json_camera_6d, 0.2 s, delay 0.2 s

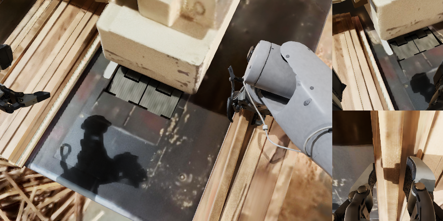R 197 3 734, 3 27 96, 93 34 -12, 38. L -277 -83 622, 71 -52 47, 67 70 -24, 121. Camera 764, 0 -34 -94
{"right": {"position": [0.197, 0.003, 0.734], "rotation": [0.359, -0.901, 0.244, 0.933, 0.339, -0.124], "gripper": 0.038}, "left": {"position": [-0.277, -0.083, 0.622], "rotation": [0.200, -0.489, -0.849, 0.673, 0.698, -0.244], "gripper": 0.121}}

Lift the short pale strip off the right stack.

{"right": {"position": [0.197, 0.004, 0.737], "rotation": [0.358, -0.901, 0.245, 0.933, 0.336, -0.125], "gripper": 0.037}, "left": {"position": [-0.277, -0.083, 0.622], "rotation": [0.200, -0.489, -0.849, 0.673, 0.698, -0.244], "gripper": 0.121}}
